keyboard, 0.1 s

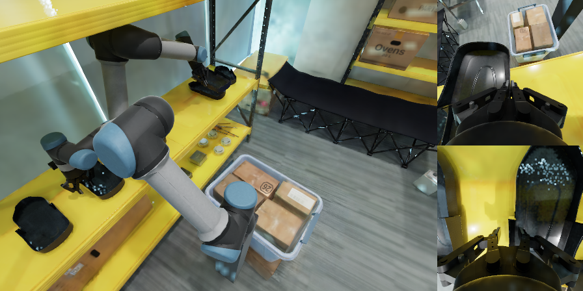R -610 807 506, -4 100 -6, 51 7 86, 40. L -83 649 1158, 42 87 -24, -71 15 -69, 4. Camera 848, 0 72 69, 100 0 0

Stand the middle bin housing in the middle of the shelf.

L> x4
